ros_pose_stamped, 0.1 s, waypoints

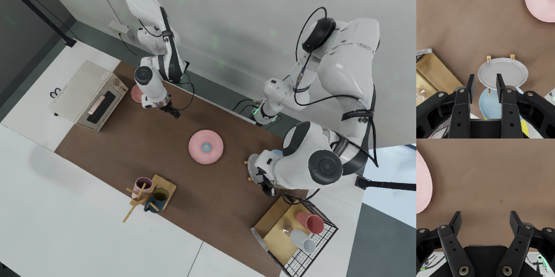R 375 -123 153, 2 9 -100, -11 -99 -9, 75. L 499 429 324, 13 1 -99, -84 -53 -12, 34. Camera 570 216 967, -19 -10 -98, -46 89 0
right_pose: {position: {x: 0.3749, y: -0.1231, z: 0.1527}, orientation: {x: -0.997, y: 0.054, z: -0.008, w: 0.046}}
right_gripper: {position: 0.0749}
left_pose: {position: {x: 0.4990, y: 0.4289, z: 0.3243}, orientation: {x: -0.873, y: 0.482, z: -0.054, w: 0.037}}
left_gripper: {position: 0.0341}

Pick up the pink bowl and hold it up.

right_pose: {position: {x: 0.3599, y: -0.1452, z: 0.1508}, orientation: {x: -0.997, y: 0.045, z: -0.011, w: 0.057}}
right_gripper: {position: 0.0745}
left_pose: {position: {x: 0.4923, y: 0.4099, z: 0.3149}, orientation: {x: -0.867, y: 0.492, z: -0.055, w: 0.055}}
left_gripper: {position: 0.0410}
